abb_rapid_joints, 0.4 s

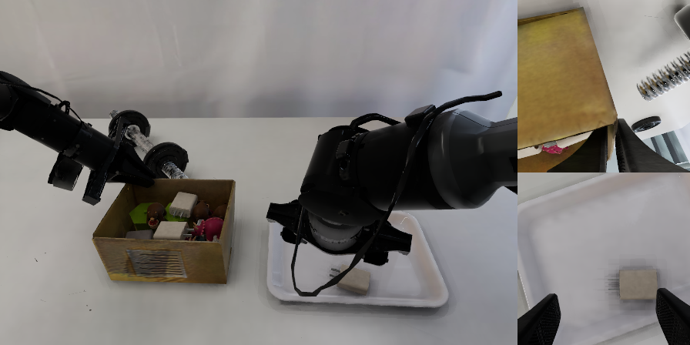R joints 45 99 -58 -32 45 87, 309 -115 102, 47 -18 -87, -34 -94 1, 72. L joints -1 126 -93 -52 67 -55, 458 183 95, 17 -66 -73, 96 -5 27, 6. Camera -8 -16 457, 80 1 -60, 0 -100 -1
T_ROB_R: MoveAbsJ [45.2,99.2,-58.3,-32.0,44.7,87.1], vmax, fine, tool0;
T_ROB_R: g_MoveTo 72.4;
T_ROB_L: MoveAbsJ [-0.6,125.8,-92.7,-51.8,67.3,-55.1], vmax, fine, tool0;
T_ROB_L: g_MoveTo 5.7;

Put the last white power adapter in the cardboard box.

T_ROB_R: MoveAbsJ [43.8,97.8,-53.2,-32.4,41.1,89.1], vmax, fine, tool0;
T_ROB_R: g_MoveTo 73.7;
T_ROB_L: g_MoveTo 1.1;
